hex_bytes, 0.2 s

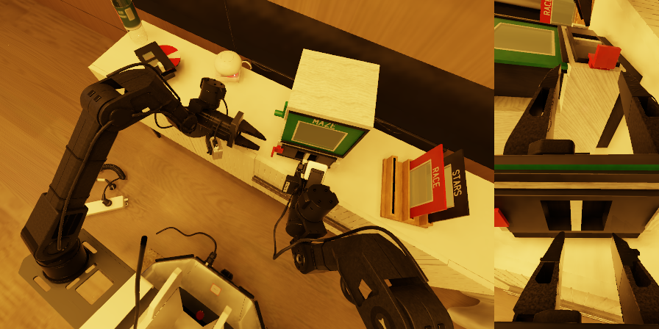R 164 575 222, 29 39 87, 95 -1 -31, 36. L 32 559 298, 90 12 -42, -19 98 -11, 46. Camera 919, 0 92 38, 100 0 0

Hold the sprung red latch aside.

7FC8087FD800800800A597F483B80E7F48218928B3
